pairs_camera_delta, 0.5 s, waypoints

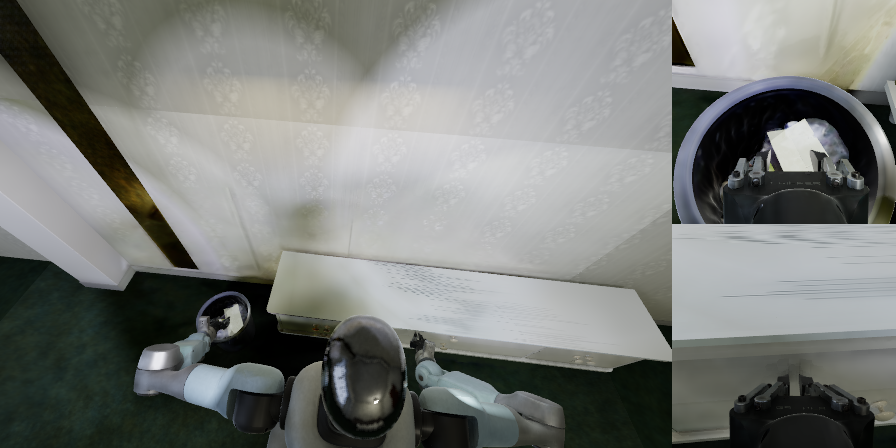R 387 525 1324, 13 -13 98, 98 18 -11, 13. L -569 476 1410, -3 -4 100, 100 1 3, 50. Camera 1556, 3 -63 -77

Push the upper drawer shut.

R: position x=+2 y=-10 z=+6 rotation rx=+0.3 ry=+0.1 rz=+0.0 grip=+1 | L: grip=+1
